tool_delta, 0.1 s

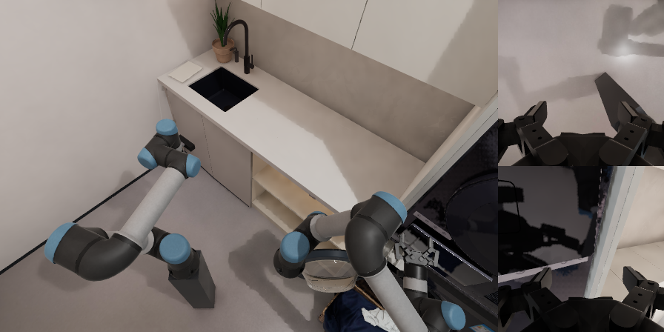R 648 1032 416, 21 -30 93, -95 17 26, 85. L -318 1047 735, -2 100 -2, 76 0 -65, 85. Camera 2114, 0 81 59, 100 0 0

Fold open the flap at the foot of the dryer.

R503501497501500500499
